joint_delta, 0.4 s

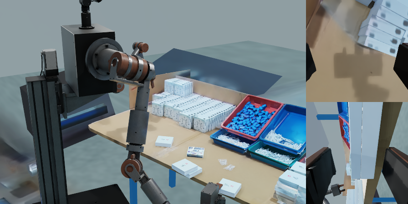R joints -111 76 134 -45 127 91 -44, 475 -542 16, 82 57 0, -1 0 -100, 46. L joints -113 -106 74 -120 24 120 -26, 569 459 192, 26 2 -96, 64 -75 16, 72. Torso joints 581. Base. Camera -325 -1639 910, 38 86 -34, 91 -41 0

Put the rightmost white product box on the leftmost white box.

R510500496502498493499455 L500500500500500500500499 B500500500
